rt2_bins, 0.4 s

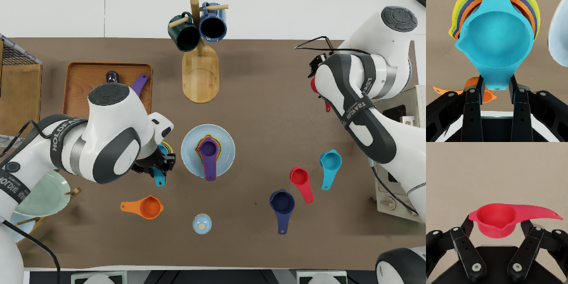R 741 -369 23, -1 0 -100, -92 -39 1, 77. L 442 163 76, -43 -4 -90, 8 -100 1, 35. Camera 461 -5 753, 11 0 -99, 0 -100 0

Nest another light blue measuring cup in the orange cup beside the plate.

0 128 129 128 128 128 128 147 127 128 129 128 128 128 99
